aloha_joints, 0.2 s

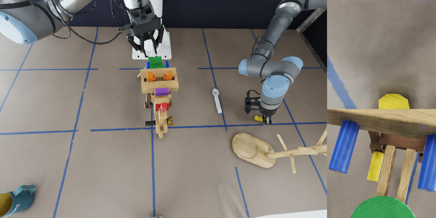R joints 27 -41 115 -111 104 59, 362 -3 285, 10 17 -98, 26 -96 -14, 42. L joints -50 -106 -81 -100 -98 64, 580 611 24, 15 48 -87, -95 31 1, 42. Camera 807 5 703, -41 7 -91, 6 100 5
[-0.880, -1.849, -1.420, -1.753, -1.713, 1.112, 0.48, 0.466, -0.724, 2.004, -1.929, 1.821, 1.035, 0.47]

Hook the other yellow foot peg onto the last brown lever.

[-0.879, -1.851, -1.402, -1.770, -1.713, 1.111, 0.48, 0.466, -0.724, 2.004, -1.929, 1.821, 1.035, 0.48]
